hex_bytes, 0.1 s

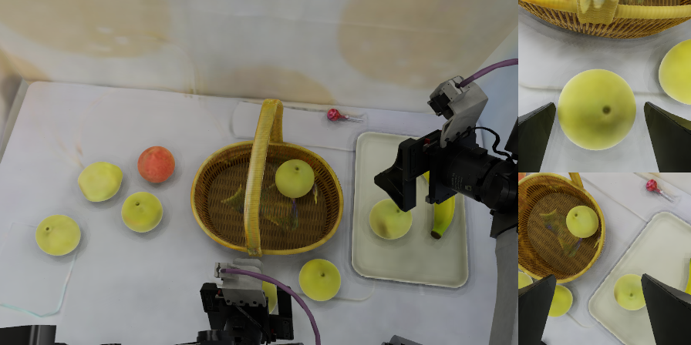R 221 616 281, -51 58 63, 84 19 51, 84. L 11 818 124, 17 57 81, 98 -19 -7, 87. Camera 864, 2 92 40, 100 -2 0

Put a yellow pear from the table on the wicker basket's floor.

8008008008008008000658008008008008008005CC
